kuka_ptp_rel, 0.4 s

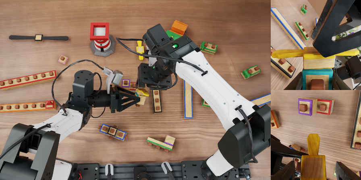R joints 31 101 89 -70 -20 31, 280 -20 166, -7 37 -93, -2 -93 -37, 48. L joints -17 89 27 33 67 -24, 247 12 139, 6 -98 -19, -61 -19 77, 31. Camera 27 25 885, 31 -2 -95, -3 -100 1

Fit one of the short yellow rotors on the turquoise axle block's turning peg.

R: PTP_REL {A1 -2.22, A2 -0.80, A3 3.43, A4 -5.55, A5 -1.45, A6 -1.70}
R: GRIP(49.2)
L: PTP_REL {A1 0.29, A2 -0.16, A3 4.01, A4 -6.30, A5 -3.04, A6 2.73}
L: GRIP(0.0)
